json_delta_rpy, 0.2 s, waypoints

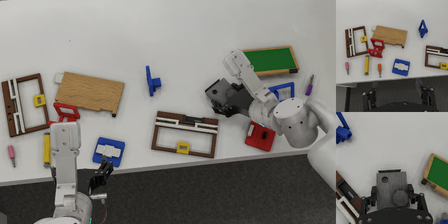R 643 -105 39, 61 34 -72, 54 -84 6, 58. L 461 217 207, 71 -1 -70, -2 -100 0, 71. Camera 193 89 1060, 38 -5 -92, -12 -99 0

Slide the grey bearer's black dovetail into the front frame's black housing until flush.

{"right": {"position": {"x": 0.2, "y": 2.0, "z": 14.0}, "rotation": {"roll": -3.5, "pitch": -2.1, "yaw": 2.8}, "grip": 0.23}, "left": {"position": {"x": 0.0, "y": -0.3, "z": 0.0}, "rotation": {"roll": -0.1, "pitch": 0.0, "yaw": -0.1}}}
